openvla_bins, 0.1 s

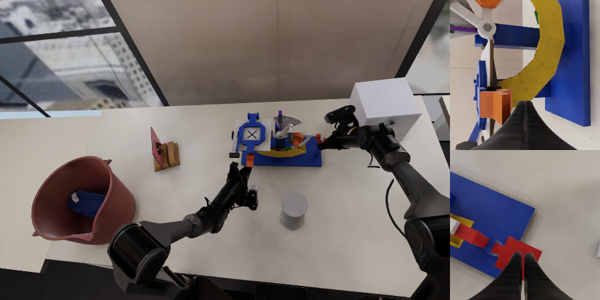R 357 -40 829, -2 -3 100, 94 -34 1, 0. L 74 65 836, 52 -58 62, 13 77 62, 0. Camera 892, -18 -51 -84

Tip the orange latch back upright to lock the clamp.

128 128 128 128 128 128 0 127 125 124 128 128 128 0
